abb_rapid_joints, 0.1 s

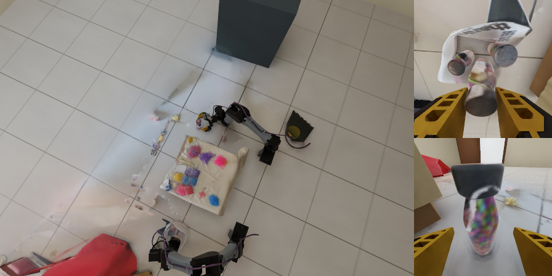R joints -18 174 86 67 -55 -16, 526 -335 -156, 76 62 -20, 63 -77 -2, 92. L joints 27 121 78 -46 1 25, 338 479 -22, 2 0 -100, 4 -100 0, 39. Camera 292 104 1285, 10 -24 -97, -92 -40 1
T_ROB_R: MoveAbsJ [-17.9,173.5,85.6,67.0,-55.4,-16.5], vmax, fine, tool0;
T_ROB_R: g_MoveTo 91.9;
T_ROB_L: MoveAbsJ [26.6,121.1,77.6,-45.6,0.5,24.5], vmax, fine, tool0;
T_ROB_L: g_MoveTo 38.6;

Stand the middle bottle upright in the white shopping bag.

T_ROB_R: MoveAbsJ [-17.1,175.9,87.1,69.9,-53.8,-14.1], vmax, fine, tool0;
T_ROB_R: g_MoveTo 93.0;
T_ROB_L: MoveAbsJ [25.6,121.8,76.6,-44.9,0.9,23.5], vmax, fine, tool0;
T_ROB_L: g_MoveTo 0.0;
